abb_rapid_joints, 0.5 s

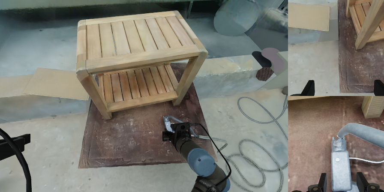R joints -42 -104 -146 10 67 38, 474 -133 46, 61 7 -79, 8 -100 -3, 49. L joints -47 -53 -109 -86 72 41, 370 356 429, 49 0 -87, -2 -100 -2, 88. Camera 278 43 753, 51 -5 -86, -7 -100 2
T_ROB_R: MoveAbsJ [-41.7,-103.9,-146.1,9.5,67.3,37.7], vmax, fine, tool0;
T_ROB_R: g_MoveTo 49.5;
T_ROB_L: MoveAbsJ [-46.9,-52.9,-109.2,-86.0,72.2,40.7], vmax, fine, tool0;
T_ROB_L: g_MoveTo 87.6;

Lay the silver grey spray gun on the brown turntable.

T_ROB_R: MoveAbsJ [-44.0,-112.4,-143.5,16.6,68.3,35.0], vmax, fine, tool0;
T_ROB_R: g_MoveTo 49.2;
